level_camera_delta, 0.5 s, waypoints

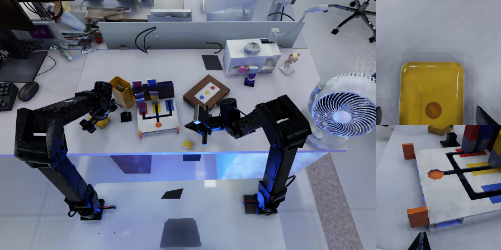R 6 784 422, -94 34 9, 9 0 100, 0. L -368 805 469, -39 88 26, 56 1 83, 79. Camera 832, 1 88 48, 100 -1 0

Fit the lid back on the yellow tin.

R500500500500500499500 L497512506500501498501
